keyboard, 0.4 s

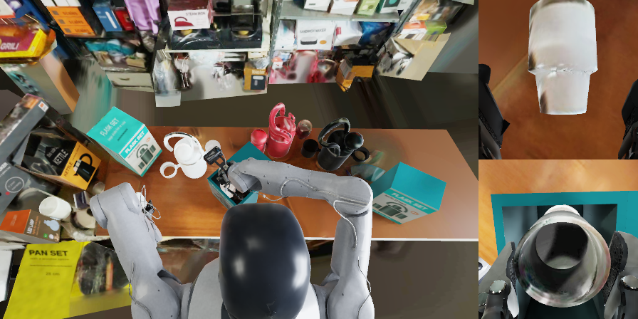R -69 1019 399, -34 87 36, 72 -1 69, 72. L -473 1208 304, -43 64 63, 82 0 57, 100. Camera 1272, -1 91 41, 100 1 0

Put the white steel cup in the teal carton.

R> a1 f26 w1 x41 L> f16
